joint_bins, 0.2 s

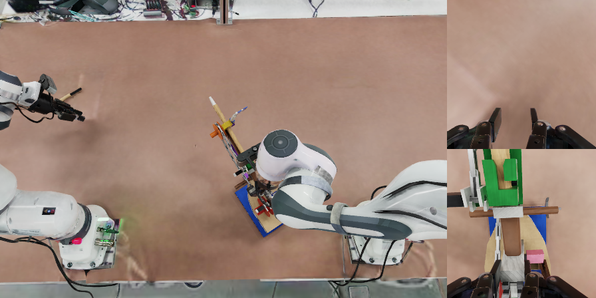R joints 20 -18 56 -147 24 131 29, 88 -116 173, -9 -4 -100, 50 -87 -1, 29. L joints -2 13 27 -138 -49 124 109, 415 601 82, 4 -58 -81, -72 -58 38, 36. Camera -85 18 1042, 34 0 -94, -1 -100 -1

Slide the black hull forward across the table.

128 128 128 128 128 128 128 0 125 124 125 122 128 125 119 108
